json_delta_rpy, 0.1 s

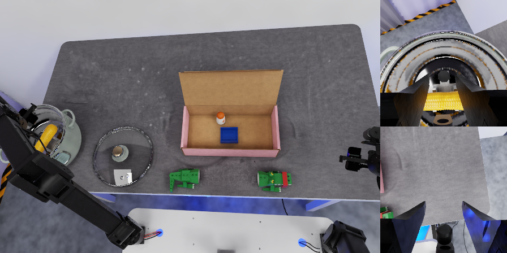R 215 -374 173, 41 -7 -91, -18 -98 0, 58. L 328 717 146, 18 46 -87, 91 -42 -3, 40. Camera -13 2 944, 40 14 -91, 4 -99 -13

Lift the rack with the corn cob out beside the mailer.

{"left": {"position": {"x": -0.2, "y": -0.5, "z": -8.0}, "rotation": {"roll": -0.2, "pitch": 0.0, "yaw": -0.1}}}
